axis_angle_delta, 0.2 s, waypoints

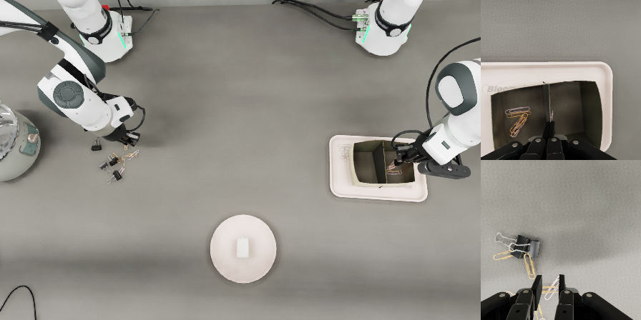R 418 -381 57, -8 2 -100, 21 98 1, 24. L 524 463 137, 2 -26 -96, -6 -96 26, 1. Camera 835 42 1035, -34 -4 -94, -1 100 -4

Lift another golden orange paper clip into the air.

right position: 1.0 -2.4 -0.1; rotation: -0.22 -0.70 0.69 5.1; gripper: 2.3
left position: -2.4 2.5 0.4; rotation: 0.73 0.66 0.16 3.0; gripper: 0.0
